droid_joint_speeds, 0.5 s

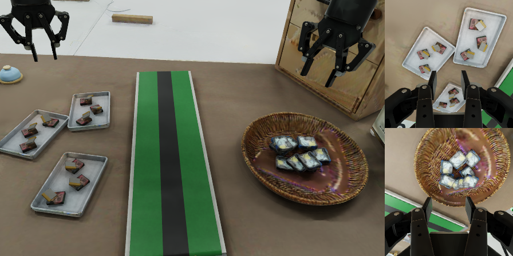R joints -12 6 14 -104 11 99 49, 535 -288 203, -19 21 -96, -75 -66 0, 53. L joints -9 21 1 -83 -3 97 -27, 634 307 183, -13 -1 -99, 36 -93 -4, 38. Camera 6 -17 516, 75 -3 -66, -1 -100 3

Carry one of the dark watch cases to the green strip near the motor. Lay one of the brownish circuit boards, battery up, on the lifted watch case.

[-0.03, -0.02, -0.03, -0.27, 0.19, 0.25, 0.19, 0.40, -0.03, 0.26, -0.01, 0.15, -0.09, 0.04, -0.19, 0.57]
